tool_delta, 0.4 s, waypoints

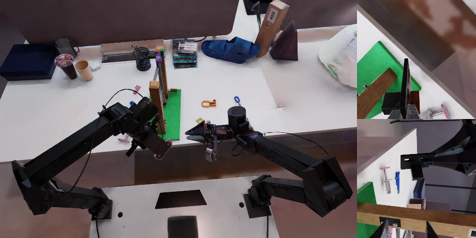R 28 695 355, -98 18 0, -18 -98 2, 32. L -110 685 329, 20 96 17, -62 26 -74, 4. Camera 863, -2 85 52, 100 2 0

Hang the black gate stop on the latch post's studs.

R500500500500500500501 L539471504501493570496
